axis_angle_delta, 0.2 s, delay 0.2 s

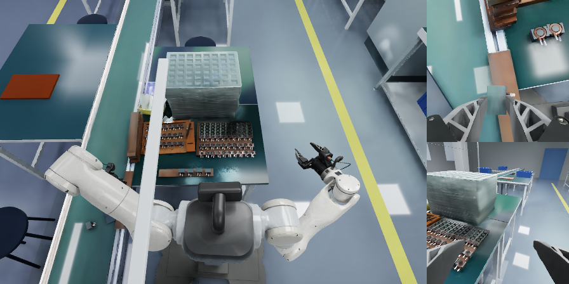R 352 -412 284, 90 35 -27, 37 -93 3, 82. L 280 486 95, 35 -4 -93, -19 -98 -3, 21. Camera -142 31 1204, 50 -3 -86, -2 -100 2

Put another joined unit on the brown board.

left position: 7.0 -12.5 -0.7; rotation: 0.01 0.03 -1.00 40.8; gripper: 0.0
